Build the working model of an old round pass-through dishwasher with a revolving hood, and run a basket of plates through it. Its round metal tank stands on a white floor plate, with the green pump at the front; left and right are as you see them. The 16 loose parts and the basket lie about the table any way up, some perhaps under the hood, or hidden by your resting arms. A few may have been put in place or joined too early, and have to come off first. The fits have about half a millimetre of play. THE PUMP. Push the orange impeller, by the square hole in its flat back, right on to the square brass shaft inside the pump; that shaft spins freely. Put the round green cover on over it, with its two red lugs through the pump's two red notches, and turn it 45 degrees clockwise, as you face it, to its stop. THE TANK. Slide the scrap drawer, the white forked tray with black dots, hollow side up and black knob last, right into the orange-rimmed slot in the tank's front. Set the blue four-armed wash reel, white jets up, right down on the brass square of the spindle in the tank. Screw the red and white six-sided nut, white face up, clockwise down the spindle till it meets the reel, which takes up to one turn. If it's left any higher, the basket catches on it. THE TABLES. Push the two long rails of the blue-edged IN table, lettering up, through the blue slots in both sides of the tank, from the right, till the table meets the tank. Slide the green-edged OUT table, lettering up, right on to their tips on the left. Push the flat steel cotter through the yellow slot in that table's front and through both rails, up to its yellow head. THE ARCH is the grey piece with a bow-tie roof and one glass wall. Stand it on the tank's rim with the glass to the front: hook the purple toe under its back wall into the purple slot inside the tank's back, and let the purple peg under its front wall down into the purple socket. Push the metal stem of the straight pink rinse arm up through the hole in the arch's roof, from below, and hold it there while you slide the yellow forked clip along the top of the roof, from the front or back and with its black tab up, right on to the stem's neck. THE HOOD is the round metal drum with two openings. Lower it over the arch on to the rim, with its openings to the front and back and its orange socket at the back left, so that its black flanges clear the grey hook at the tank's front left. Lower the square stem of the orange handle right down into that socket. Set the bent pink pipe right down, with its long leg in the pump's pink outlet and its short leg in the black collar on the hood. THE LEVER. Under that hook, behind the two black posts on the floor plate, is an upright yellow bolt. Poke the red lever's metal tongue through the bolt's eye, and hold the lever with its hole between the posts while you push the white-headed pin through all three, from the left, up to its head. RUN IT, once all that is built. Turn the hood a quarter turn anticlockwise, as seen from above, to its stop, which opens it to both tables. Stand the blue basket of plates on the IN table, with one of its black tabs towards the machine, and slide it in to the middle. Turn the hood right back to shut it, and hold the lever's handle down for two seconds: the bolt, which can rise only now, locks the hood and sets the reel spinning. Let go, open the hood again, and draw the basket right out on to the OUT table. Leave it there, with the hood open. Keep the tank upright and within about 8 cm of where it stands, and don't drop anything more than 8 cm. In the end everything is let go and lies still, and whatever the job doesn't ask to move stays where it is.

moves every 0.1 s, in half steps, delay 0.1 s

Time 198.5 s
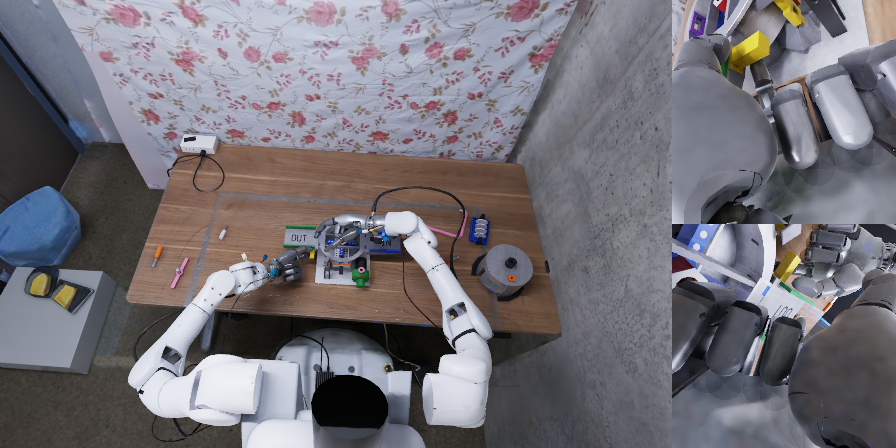C559 R503774399439554442540458419059e595744320 L487791399598497522503600504022e401741292

R570492493503512482495 L469468479507508514500
R568492493503512482500 L473454489509512514500
R568494493503512482500 L478452495511514516500
R568494493503514482500 L482452499511514518500
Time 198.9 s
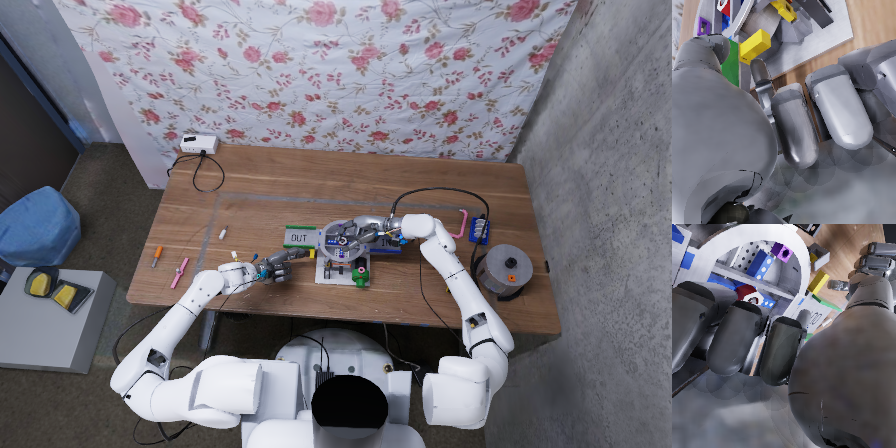C559 R518774398442563448527454415046e606742313 L481785395599504516495599509022e396735290

R570494493503514482500 L486448503513514517500
R570494493503512482500 L484458505515514519500
R570494495501512482500 L484470503515514519500
R570494493501514482500 L486474501515514517500
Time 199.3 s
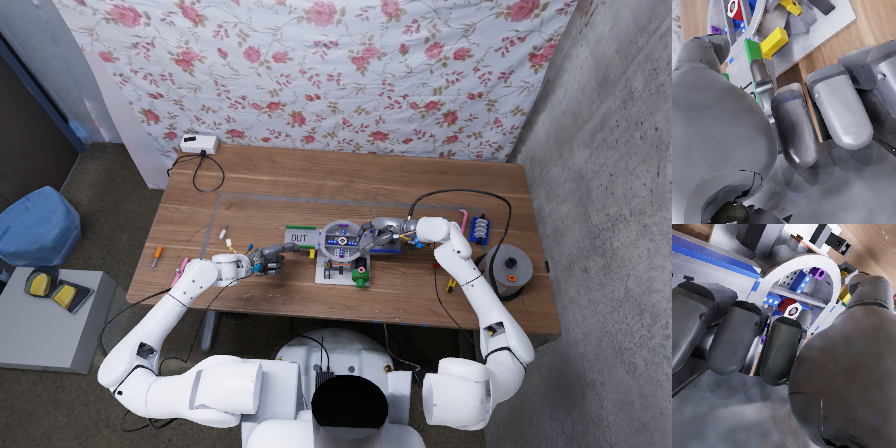C559 R531774396446570454514453413046e614738307 L478777396599514508485597517022e392728292

R572494493503514482500 L486478503515514517500
R572496493503512482500 L486484503515514517500
R570496495503512482500 L488488501515514517500
R570496495501514482500 L488490499515512517500
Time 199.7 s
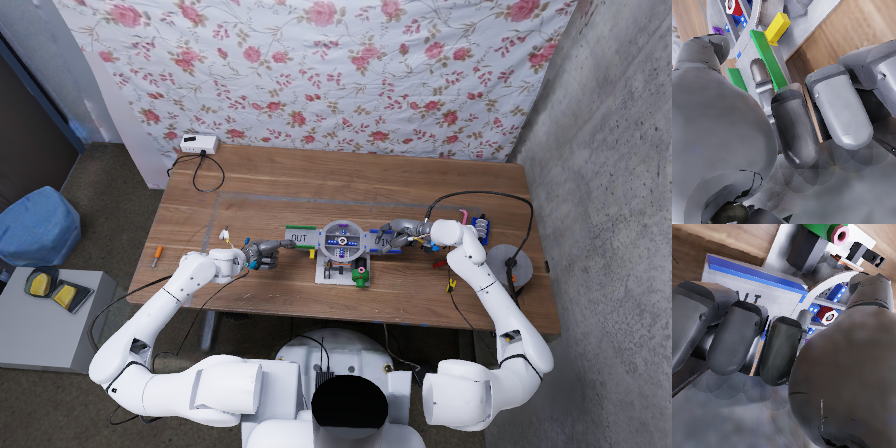C559 R547773395452578460498453412046e622732301 L474773396596527500474591531022e389722293

R572494495501514482500 L488492499515512517500
R572494495503514482500 L488496497515512515500
R572496493503514482500 L488498497515514515500e497500488
R570496493501512482500e527460473 L486500497515514517500e499506488
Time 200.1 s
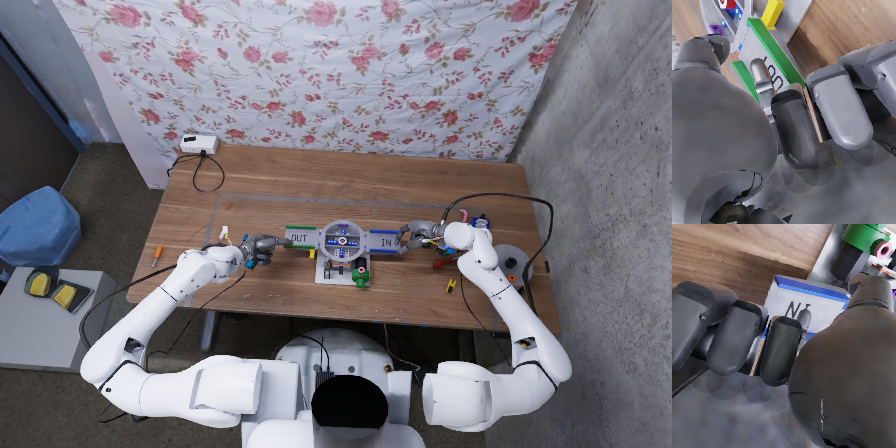C559 R562773394459585466483456412046e627726296 L471771397592539495467583544022e388718293

R572496495501512482500e523462477 L490496496515512515500
R572496495503514482500 L490498496515512515500
R570498493503514482500 L488500497513512517500
R570496493501514482500 L486500497513512517500e500500490
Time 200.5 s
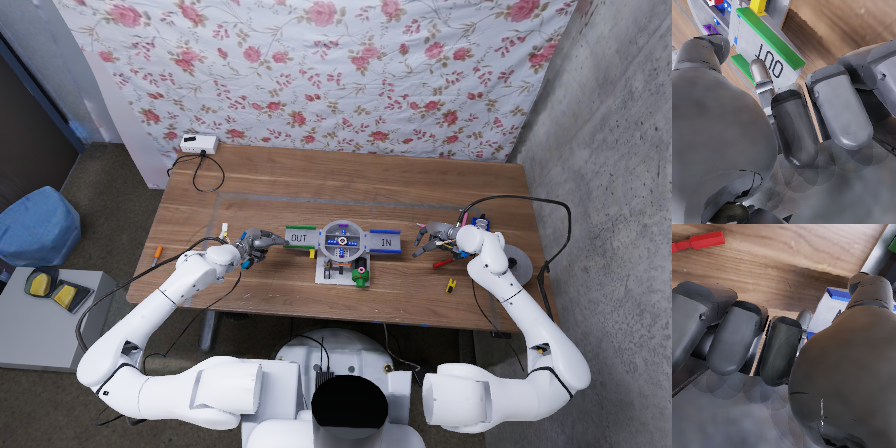C559 R577772392468590470469460414046e631719291 L468770397586551492461573556022e387717291

R572496495501514482500 L488500497511512516500e502512490
R572496495503512482500e505494478 L492502496509508514500
R572496493503512482500e501504476 L492502498509508514500
R568498491501514484500 L496502496504506508500
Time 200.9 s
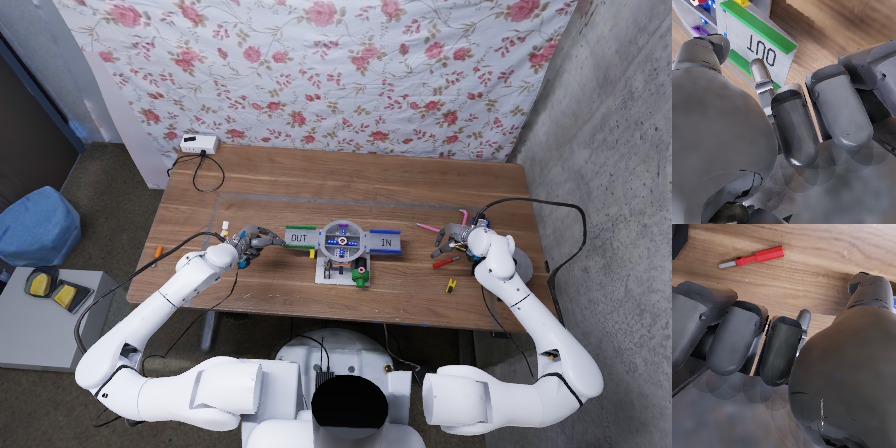C559 R592772391478594474456467417046e634715286 L465770398579561491458564565022e387717290

R570496493501514484500 L500504496e506522494
R570496493501514482500 L502504496e510532494
R572496495503514482500e499506484 L504498498
R572498495503514482500e497514484 L502496500
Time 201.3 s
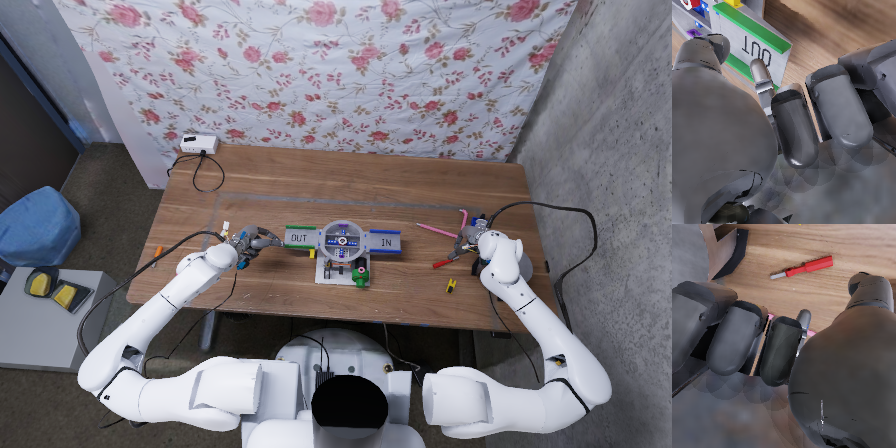C559 R607771390488597477444474421046e635712283 L465771397577563490458562566022e387719289

R568502491501514486500
R570498493501514484500
R574496492501514482500 Le506516496
R574498492501514482500e500506492 Le506518496
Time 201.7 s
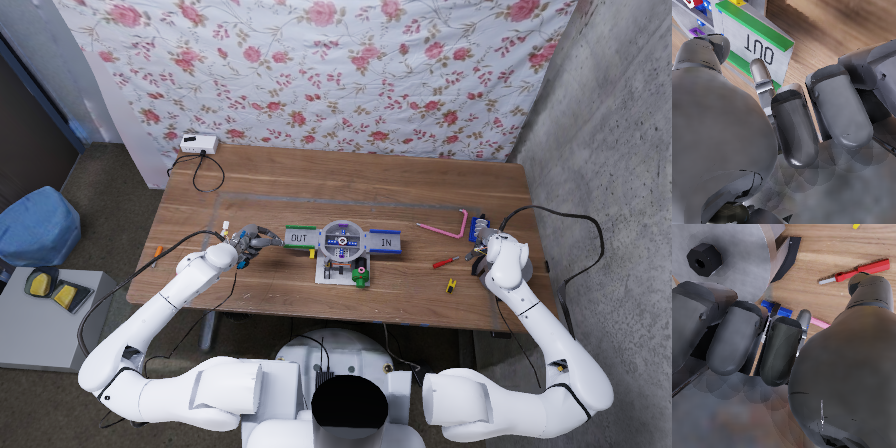C559 R619771389497598479435482426046e635713280 L465770398577563490458562566022e387719289

R572500493501514482500e498512494
R562502493501514488500
R552502494501512488500
R546498496501510488500
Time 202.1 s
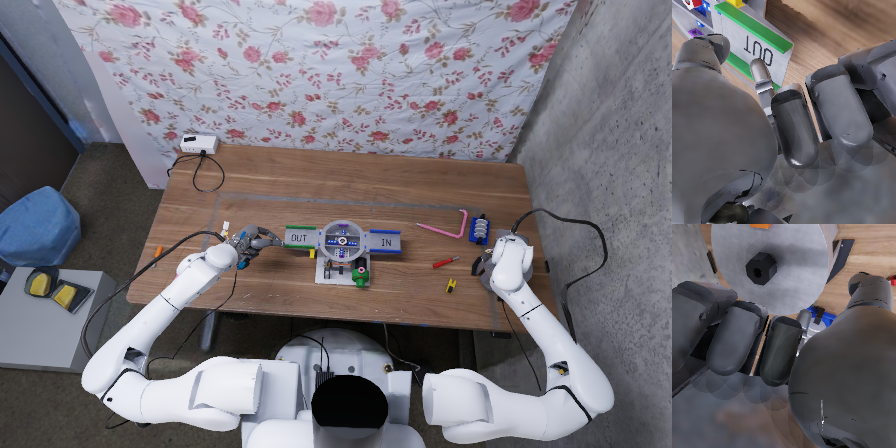C559 R633771388507598480427491432046e635713279 L465771397577563490458562566022e388721289

R526500497500504494500e496514498
R522502497500504496500e496520496
R520502497500506496500
R522496501502504496500
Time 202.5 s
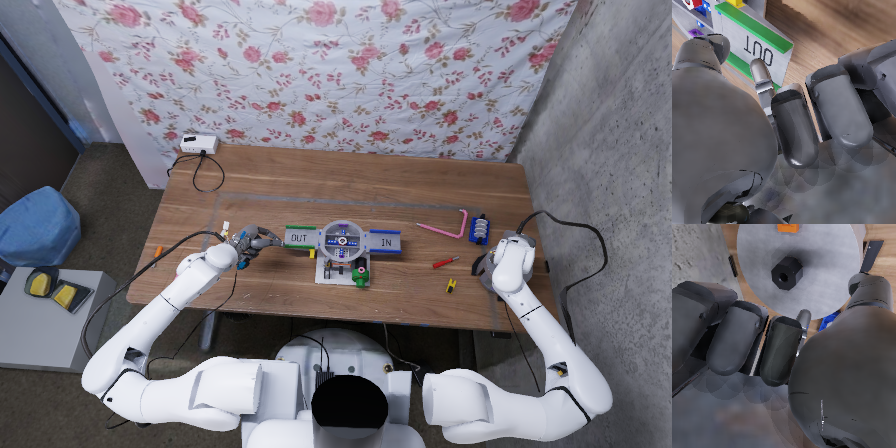C559 R641771387512597479423496436046e634714279 L465771397577563490458562566022e388721289

R518498499502504496500 Le504512498
R518498499 Le504512498
R516500497500504496500e496514500
R516498499e496514500
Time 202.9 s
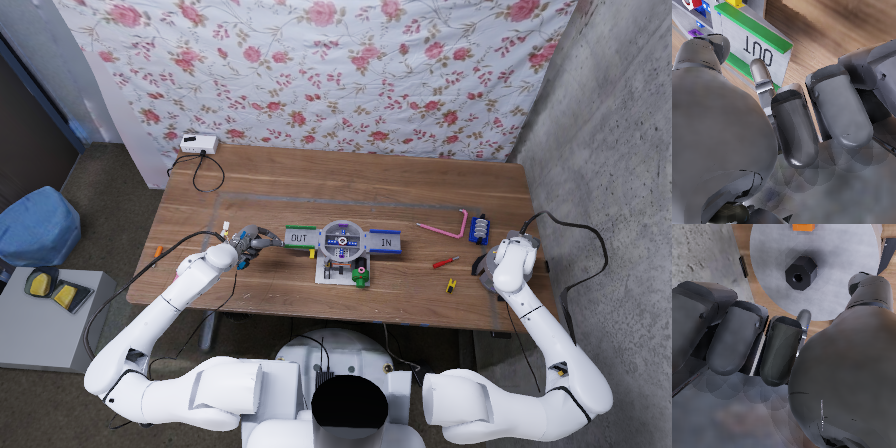C559 R644770386515597480422499438046e634714279 L465771397577563490458562566022e389723289

R510502500500502498500
R508500502
R504498502
R502496502
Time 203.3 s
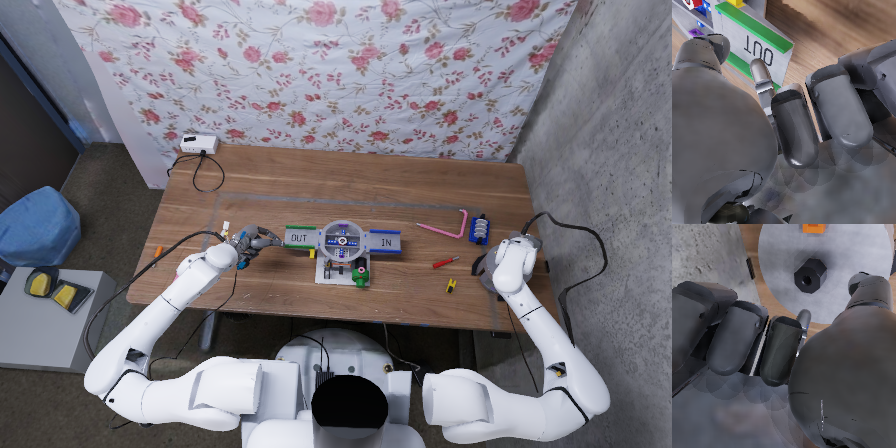C559 R646771386516596479421500438046e634715279 L465771397577563490458562566022e389723289

R502496502
R502496502
R502496502
R502496502
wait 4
R518520503
R538540506
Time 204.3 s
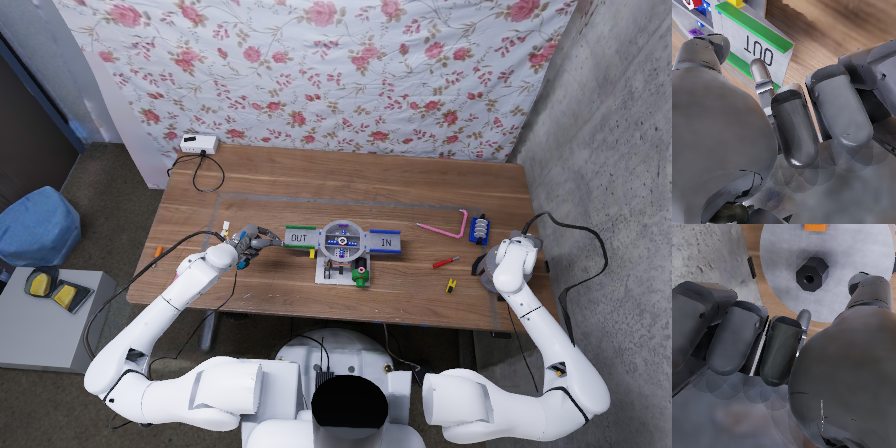C559 R647770387517597480421501439046e634716279 L465771397577563490458562566022e389723289

R538554500498502502500
R532554494
R516536495e490528494
R506528494e490528492
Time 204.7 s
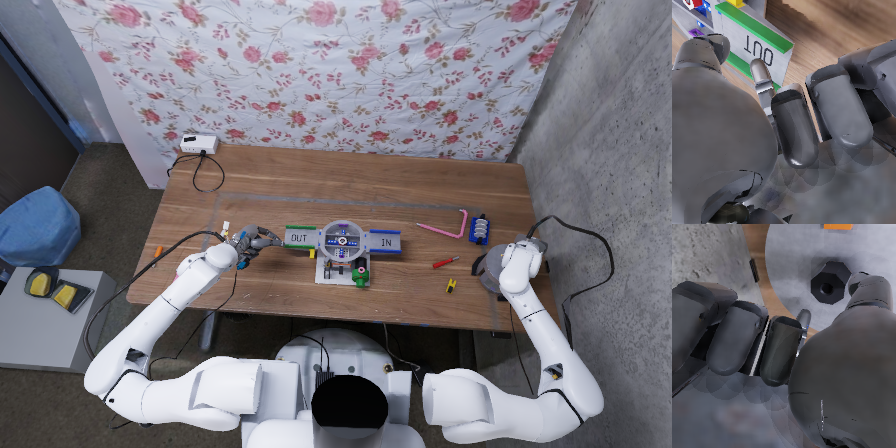C559 R654778388517597480421501439046e633720278 L465771397577563490458562566022e389723289

R502530494
R502520496
R500512494
R498506496500500502460
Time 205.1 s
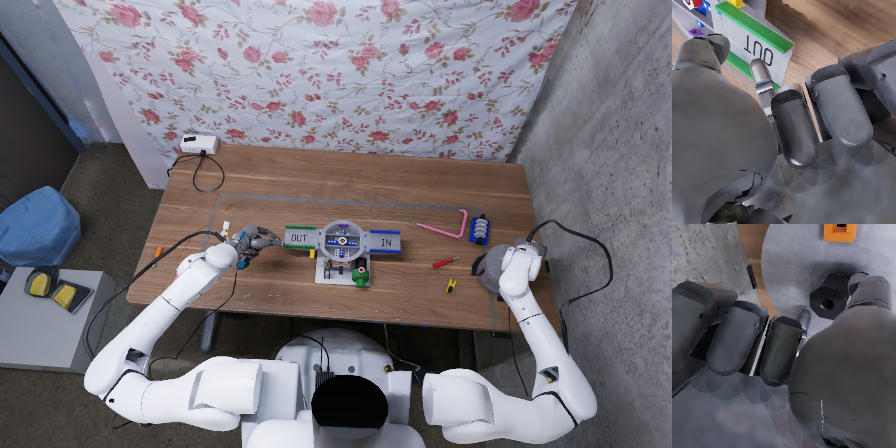C559 R655782387516597480421501439046e631723277 L465771397577563490458562566022e389723289

R498506496500500502460
R496506498500500500476
R496506498498500500476
R494506498498500502476
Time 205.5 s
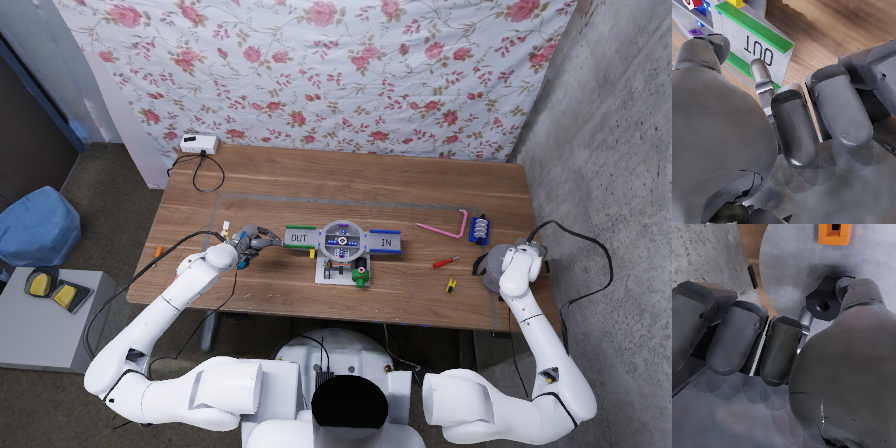C559 R656782387516597480420501440027e631723277 L465771397577563490458562566022e389723289

R496492496
R496478496
R498466500
R498458504
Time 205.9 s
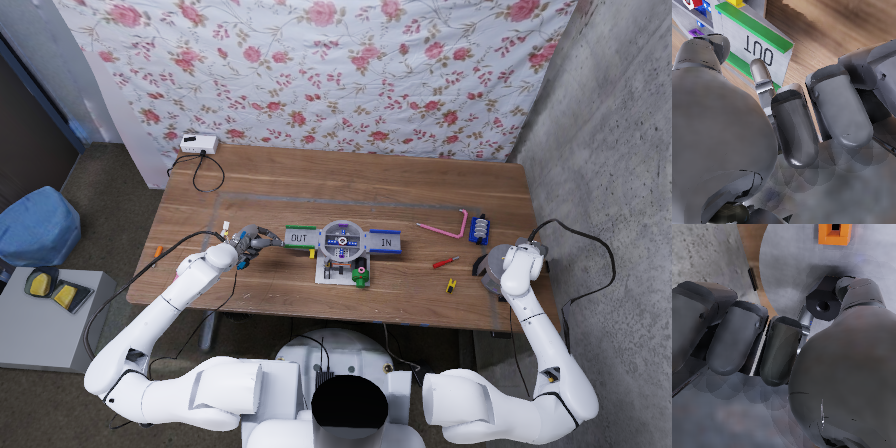C559 R655780386515597479420499440027e632722277 L465771397577563490458562566022e389723289

R498474502
R498492500
R498502498
R496502498
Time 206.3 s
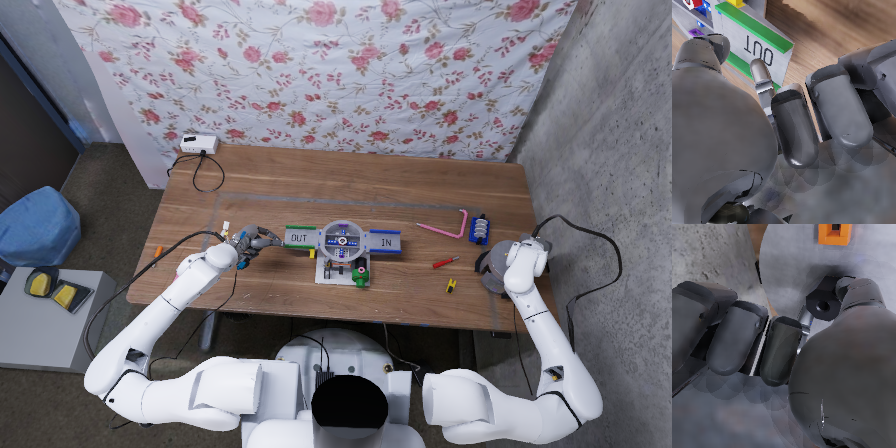C559 R655775387515597480420500440027e632720277 L465771397577563490458562566022e389723289

hold
hold
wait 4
R500478500
R498454500500500498490
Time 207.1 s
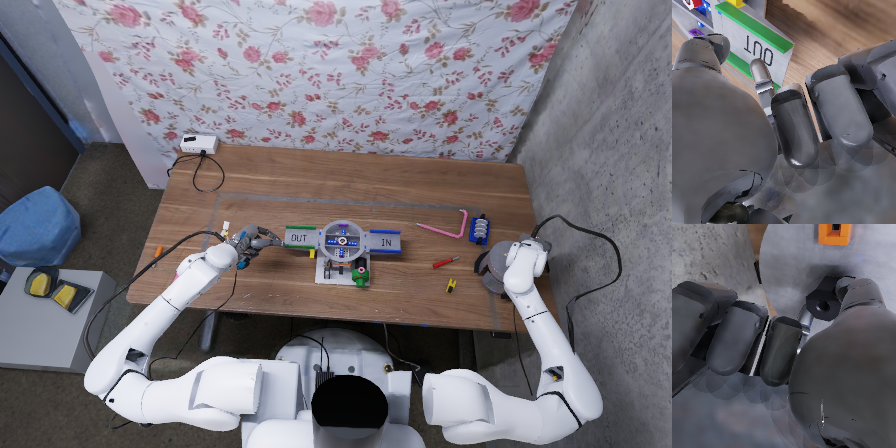C559 R655775386515597479420499440027e633720277 L465771397577563490458562566022e389723289

R500438504
R500438502504500498490
R500438502
R498436502502500498490
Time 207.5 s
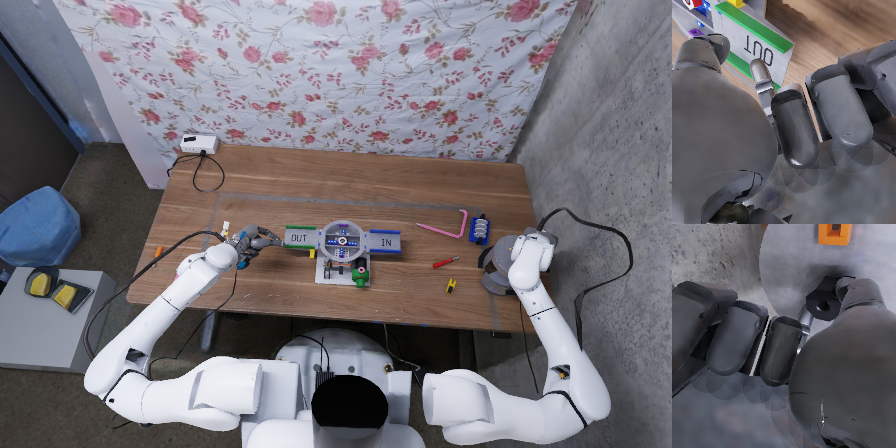C559 R654764386516597480420501440027e634716277 L465771397577563490458562566022e389723289

R490444496504488496490
R482452491504478496490
R475476481504470496490
R471486481506464496490
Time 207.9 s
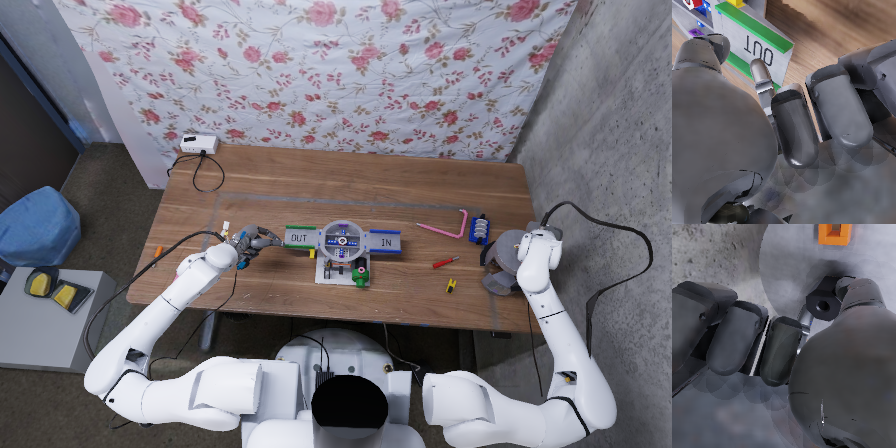C559 R651754385521596483428504431027e634715272 L465771397577563490458562566022e389723289

R469496477504462496490
R469492477504462496490e489512438
R469494477506462496490e489506442
R471496477506464496490
